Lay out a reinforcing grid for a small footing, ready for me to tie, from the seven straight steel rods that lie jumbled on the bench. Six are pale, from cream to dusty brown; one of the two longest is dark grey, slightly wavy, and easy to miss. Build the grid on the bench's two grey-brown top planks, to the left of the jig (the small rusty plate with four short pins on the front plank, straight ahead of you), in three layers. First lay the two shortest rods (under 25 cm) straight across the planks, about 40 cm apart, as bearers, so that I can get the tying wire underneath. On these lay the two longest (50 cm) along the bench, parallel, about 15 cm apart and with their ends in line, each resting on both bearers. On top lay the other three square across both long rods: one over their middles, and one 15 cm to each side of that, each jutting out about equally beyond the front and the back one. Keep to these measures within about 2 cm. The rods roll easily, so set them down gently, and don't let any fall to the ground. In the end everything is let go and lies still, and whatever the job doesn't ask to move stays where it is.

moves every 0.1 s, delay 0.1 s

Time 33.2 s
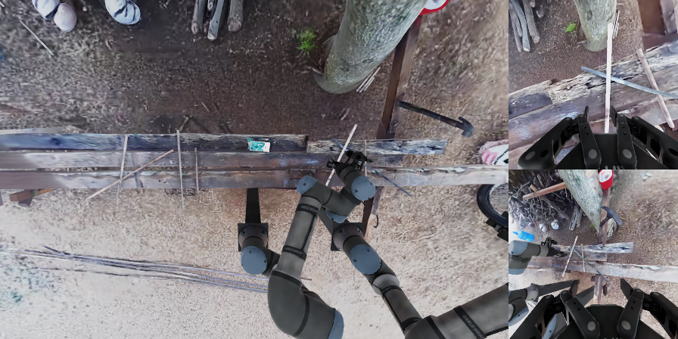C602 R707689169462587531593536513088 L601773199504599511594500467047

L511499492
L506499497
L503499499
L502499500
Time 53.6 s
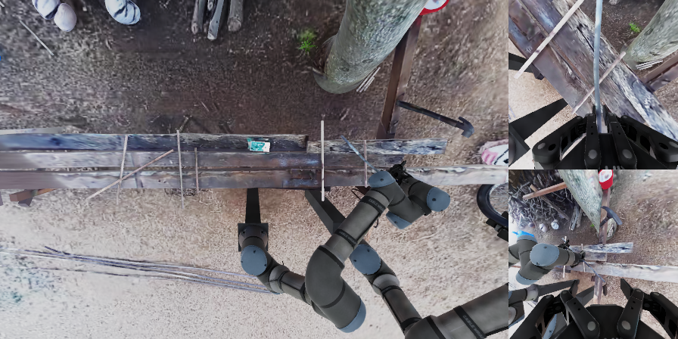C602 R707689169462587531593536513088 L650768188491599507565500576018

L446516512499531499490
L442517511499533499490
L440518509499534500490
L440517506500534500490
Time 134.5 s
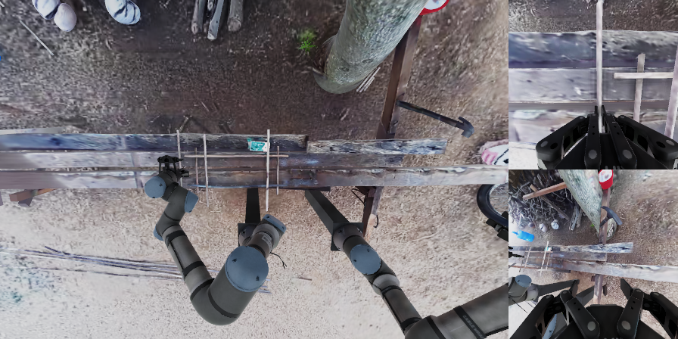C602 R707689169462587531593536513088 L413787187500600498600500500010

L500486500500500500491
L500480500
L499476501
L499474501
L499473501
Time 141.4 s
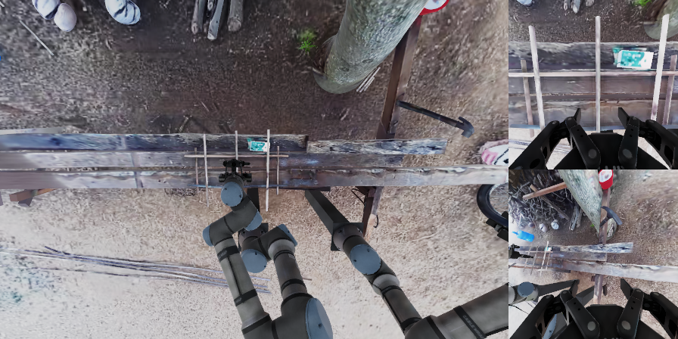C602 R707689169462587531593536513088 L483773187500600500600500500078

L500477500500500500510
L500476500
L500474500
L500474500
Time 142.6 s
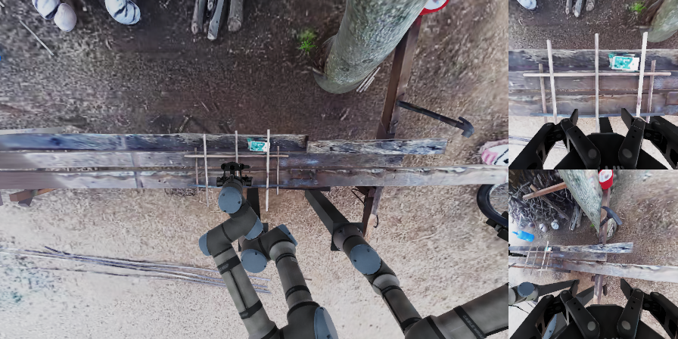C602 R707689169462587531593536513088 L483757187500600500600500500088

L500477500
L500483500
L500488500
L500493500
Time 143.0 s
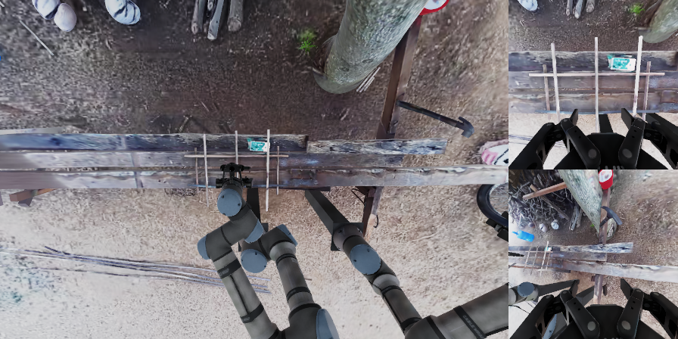C602 R707689169462587531593536513088 L483752187500600500600500500088

L500496500
L500497500
L500498500
hold
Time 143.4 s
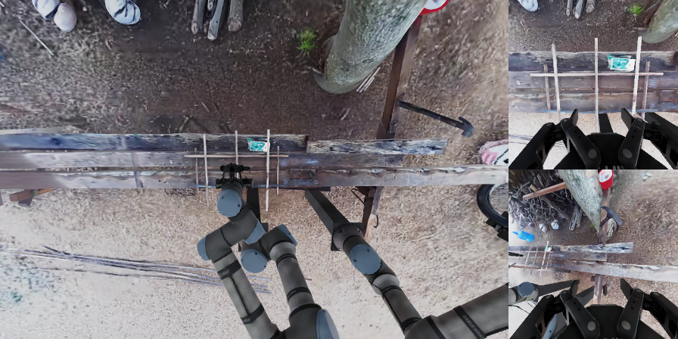C602 R707689169462587531593536513088 L483751187500600500600500500088

hold
hold
hold
hold
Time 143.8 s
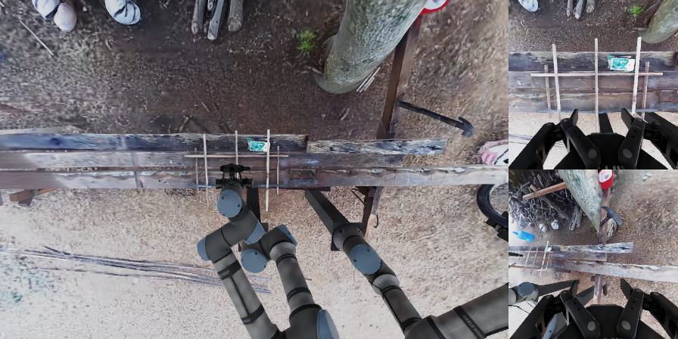C602 R707689169462587531593536513088 L483750187500600500600500500088

hold
hold
hold
hold
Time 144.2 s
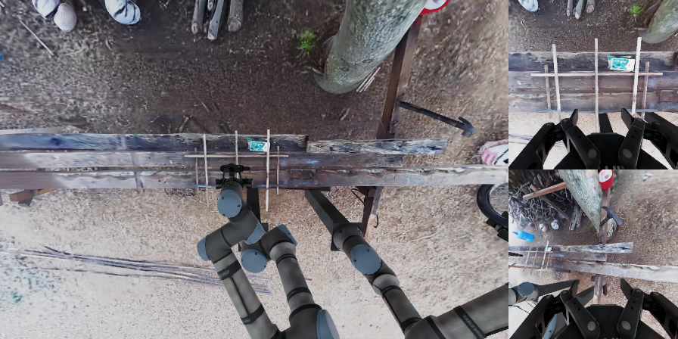C602 R707689169462587531593536513088 L483750187500600500600500500088

hold
hold
hold
hold
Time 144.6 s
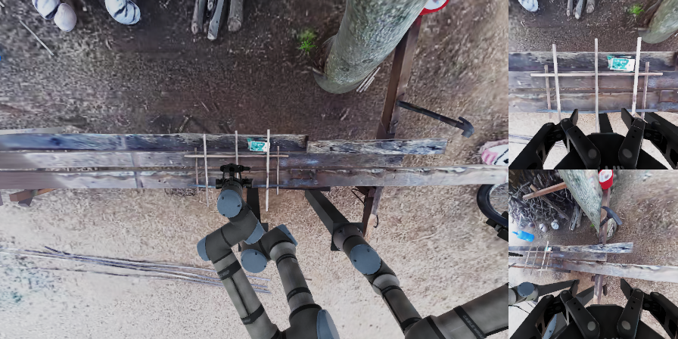C602 R707689169462587531593536513088 L483750187500600500600500500088

hold
hold
hold
hold
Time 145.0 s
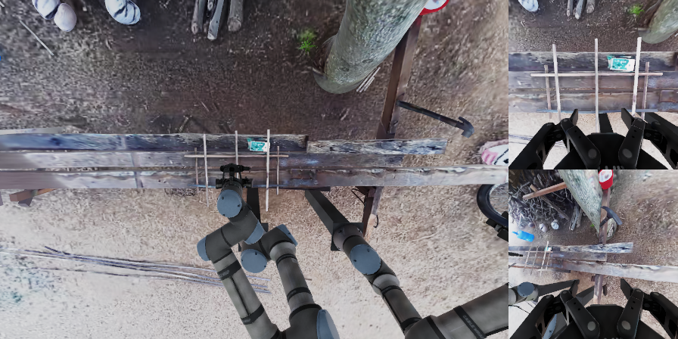C602 R707689169462587531593536513088 L483750187500600500600500500088

done
